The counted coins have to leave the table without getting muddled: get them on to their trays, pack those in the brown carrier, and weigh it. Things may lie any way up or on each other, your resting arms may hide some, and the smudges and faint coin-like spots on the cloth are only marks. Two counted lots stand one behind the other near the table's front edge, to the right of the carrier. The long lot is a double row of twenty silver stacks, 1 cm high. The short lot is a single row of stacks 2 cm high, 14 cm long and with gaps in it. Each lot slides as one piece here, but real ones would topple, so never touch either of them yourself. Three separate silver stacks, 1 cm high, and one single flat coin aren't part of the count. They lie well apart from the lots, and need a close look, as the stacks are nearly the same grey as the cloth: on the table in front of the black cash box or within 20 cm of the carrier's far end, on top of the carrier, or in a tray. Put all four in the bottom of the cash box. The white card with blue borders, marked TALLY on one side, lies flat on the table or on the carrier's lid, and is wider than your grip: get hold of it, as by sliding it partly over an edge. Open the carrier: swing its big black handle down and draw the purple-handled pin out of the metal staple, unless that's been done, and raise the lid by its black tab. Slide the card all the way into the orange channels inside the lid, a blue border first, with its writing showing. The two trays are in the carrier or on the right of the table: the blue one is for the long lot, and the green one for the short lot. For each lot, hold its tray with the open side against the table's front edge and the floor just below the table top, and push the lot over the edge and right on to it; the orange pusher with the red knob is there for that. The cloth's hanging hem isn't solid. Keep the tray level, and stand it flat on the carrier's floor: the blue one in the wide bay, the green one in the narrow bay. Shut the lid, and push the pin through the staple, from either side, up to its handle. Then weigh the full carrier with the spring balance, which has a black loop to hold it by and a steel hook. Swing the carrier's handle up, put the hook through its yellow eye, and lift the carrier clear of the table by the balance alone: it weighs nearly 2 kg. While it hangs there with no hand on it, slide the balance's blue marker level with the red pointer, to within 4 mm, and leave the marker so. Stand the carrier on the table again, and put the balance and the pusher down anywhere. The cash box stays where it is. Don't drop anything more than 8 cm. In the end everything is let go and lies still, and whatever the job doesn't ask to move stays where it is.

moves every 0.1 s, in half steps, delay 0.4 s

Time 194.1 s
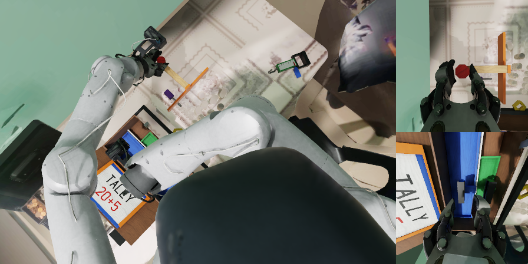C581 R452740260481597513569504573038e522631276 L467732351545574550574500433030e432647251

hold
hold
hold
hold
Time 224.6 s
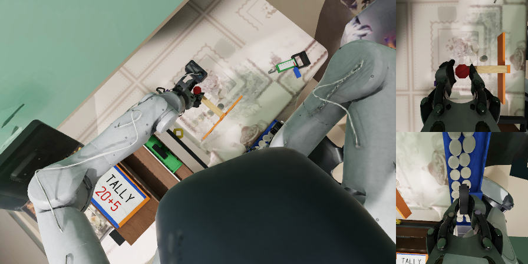C581 R553743268512598517577502437019e576620299 L498737326545574549575498433030e423656241

R488492510 L486492520
R488492510500496500490 L484492520
R485492512500494500490 L484492520
R479490518500492500490 L478490526
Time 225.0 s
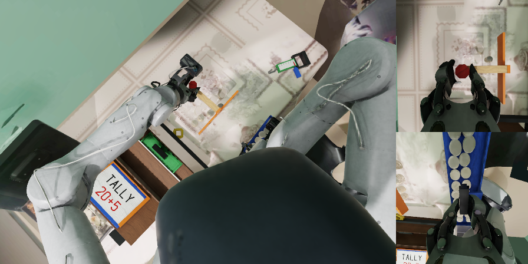C581 R550740271511598517580502440019e576617298 L495735331545574549574498433030e423655242

R479490518500492500490 L478490526
R481488517502494501490 L478488526
R481488517500494500490 L478490526e504504501
R479490516500492500490 L478490526e506506502
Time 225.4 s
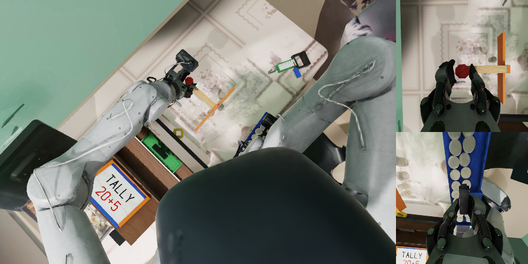C581 R547739274510598518582501443019e575615298 L491735334545575549574499433030e423654243

R484494513 L486496516
R486492510500494500490 L484498515
R484490509500492500490 L481498517
R476488513502492501490 L475496521
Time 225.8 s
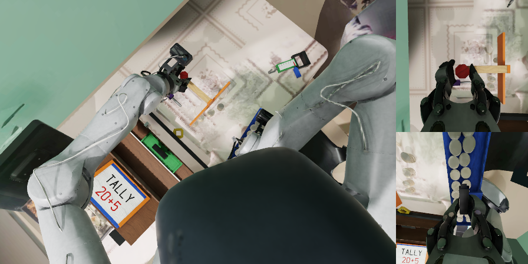C581 R543737276509598518585501448019e574612297 L487733338545574549574499433030e424654244

R476488513500490500490 L475492523
R476488513500490500490 L475492523502500501490
R477488515500492500490 L475492523
R476488513500490500490 L475494523
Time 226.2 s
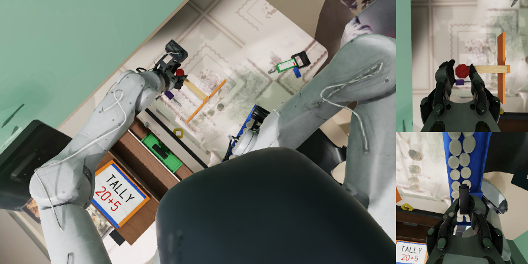C581 R540735278508598519588502452019e572610297 L483733341545575549574498433030e425654244

R484492509502494501490 L483494517
R483490506502494501490 L481494517
R481488506500490500490 L479494518
R476486508500488500490 L471496521
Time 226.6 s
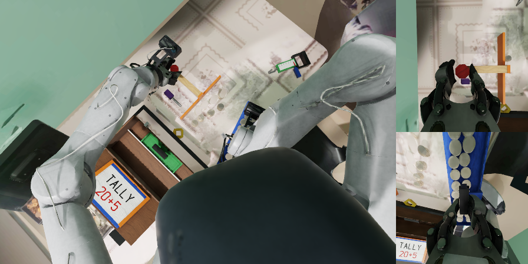C581 R536733280507598519591501458019e571608296 L478733344545575549574499433030e426653245

R475488510502490501490 L473496522
R475488510502490501490 L473496520
R476488508500488500490 L473494520502500501490
R476486508500488500490 L472496519
